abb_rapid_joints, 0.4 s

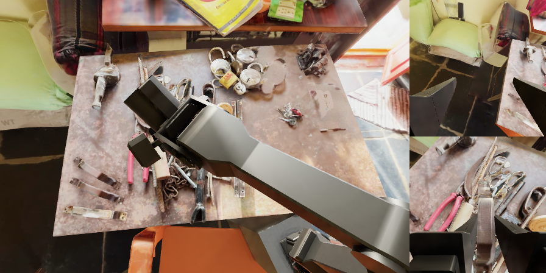R joints 28 96 73 -35 9 14, 384 -134 126, 53 12 -84, 20 -98 -1, 19. L joints 0 71 75 -43 0 0, 360 314 276, 77 1 -64, 1 -100 0, 86. Camera 188 -131 564, 30 -15 -94, -41 -91 1
T_ROB_R: MoveAbsJ [28.2,95.9,73.3,-35.4,8.6,14.1], vmax, fine, tool0;
T_ROB_R: g_MoveTo 18.5;
T_ROB_L: MoveAbsJ [0.4,71.0,74.8,-43.4,0.0,-0.1], vmax, fine, tool0;
T_ROB_L: g_MoveTo 86.0;

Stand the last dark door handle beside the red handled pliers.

T_ROB_R: MoveAbsJ [37.8,115.8,96.5,-38.3,8.6,13.8], vmax, fine, tool0;
T_ROB_R: g_MoveTo 0.0;
